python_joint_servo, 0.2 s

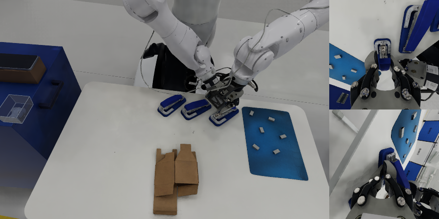R joints -7 -97 -50 -76 -74 21 34, 367 151 18, 54 58 -61, 41 44 79, 0. L joints 7 -54 8 -90 17 5 -56, 422 115 77, 13 -18 -97, -80 -60 1, 26. Camera 926 -90 729, -59 -2 -81, -7 100 3
right.servo_j([-0.129, -1.688, -0.872, -1.319, -1.300, 0.364, 0.589])
right.gripper.move(0.000)
left.servo_j([0.130, -0.947, 0.144, -1.568, 0.294, 0.086, -0.983])
left.gripper.move(0.026)

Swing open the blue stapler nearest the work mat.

right.servo_j([-0.135, -1.688, -0.878, -1.320, -1.291, 0.346, 0.587])
left.servo_j([0.105, -0.875, 0.136, -1.655, 0.289, 0.092, -0.998])
left.gripper.move(0.018)
